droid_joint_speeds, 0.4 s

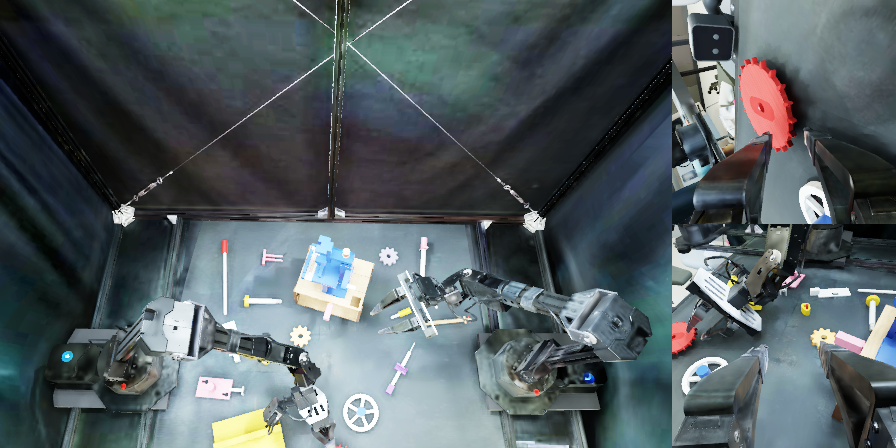R joints -44 -8 54 -82 -62 47, 77 -109 183, -35 90 -25, 93 36 -3, 39. L joints 0 30 20 -79 48 -142, -163 -2 32, -75 -31 -58, 54 22 -81, 24. Camera -214 21 1231, 45 -3 -89, 0 -100 3

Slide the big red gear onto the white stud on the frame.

[0.00, 0.00, 0.00, 0.00, 0.00, 0.00, 0.32, -0.03, 0.04, -0.03, 0.00, -0.01, -0.03, 0.59]
